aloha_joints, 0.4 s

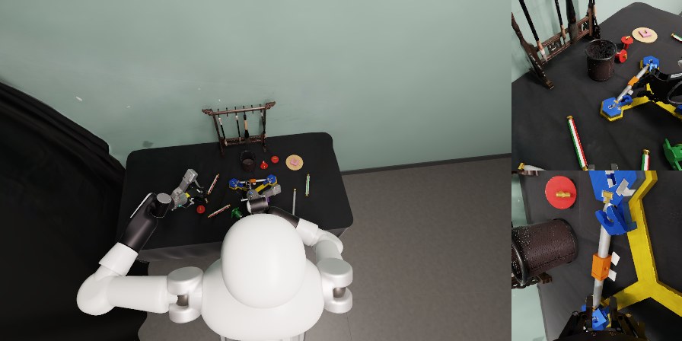R joints 36 11 -61 -88 123 -48 -50, 506 41 50, 68 18 -71, -71 -9 -70, 20. L joints -29 78 43 -107 -59 32 -23, 449 256 152, 50 -50 -71, -71 -71 0, 20. Camera 0 -2 1267, 44 0 -90, -5 -100 -2
[-0.513, 1.355, 0.748, -1.867, -1.028, 0.560, -0.405, 0.29, 0.627, 0.200, -1.068, -1.532, 2.143, -0.837, -0.881, 0.29]

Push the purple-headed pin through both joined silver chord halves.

[-0.513, 1.355, 0.748, -1.867, -1.028, 0.560, -0.405, 0.28, 0.695, 0.324, -1.175, -1.614, 2.104, -0.632, -0.917, 0.29]
